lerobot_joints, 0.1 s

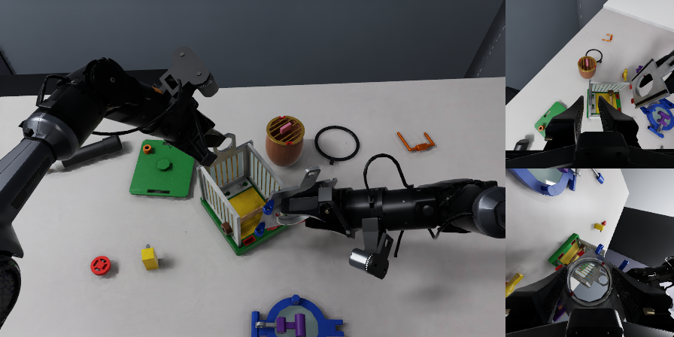R joints 12 105 -46 -91 -57 -66, 328 -84 126, 25 84 -48, -15 52 84, 78. L joints -27 115 -99 -34 53 56, 447 52 191, 33 -57 -75, -87 -50 0, 25. Camera -8 16 719, 59 -4 -81, -6 -100 0
{"right_j1.pos": 11.9, "right_j2.pos": 104.9, "right_j3.pos": -45.7, "right_j4.pos": -90.7, "right_j5.pos": -57.4, "right_j6.pos": -65.9, "right_grip.pos": 79, "left_j1.pos": -27.1, "left_j2.pos": 114.8, "left_j3.pos": -98.8, "left_j4.pos": -33.5, "left_j5.pos": 52.7, "left_j6.pos": 55.5, "left_grip.pos": 25}

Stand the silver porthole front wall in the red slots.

{"right_j1.pos": 17.0, "right_j2.pos": 105.8, "right_j3.pos": -45.6, "right_j4.pos": -88.7, "right_j5.pos": -53.9, "right_j6.pos": -76.9, "right_grip.pos": 38, "left_j1.pos": -27.1, "left_j2.pos": 114.8, "left_j3.pos": -98.8, "left_j4.pos": -33.5, "left_j5.pos": 52.7, "left_j6.pos": 55.5, "left_grip.pos": 25}
